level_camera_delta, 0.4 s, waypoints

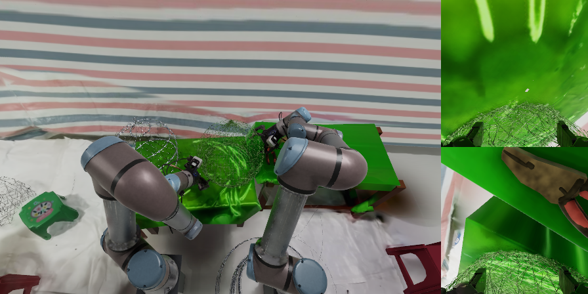R 186 1022 703, -68 73 -8, 44 31 -84, 87. L -75 1028 543, 39 73 56, -55 -31 78, 88. Camera 1076, 1 83 56, 100 -1 0

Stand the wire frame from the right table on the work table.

R500504500499501501499 L496500499500501500500
